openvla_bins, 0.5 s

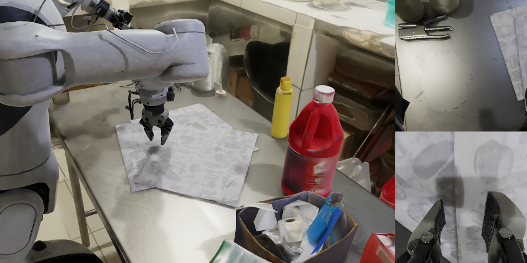R -120 23 1224, 3 76 64, 96 15 -22, 39. L -227 -365 1406, 76 40 51, 28 51 -82, 120. Camera 703, 2 -86 -52

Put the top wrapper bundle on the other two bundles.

127 139 134 128 128 128 84 128 128 128 128 128 128 255
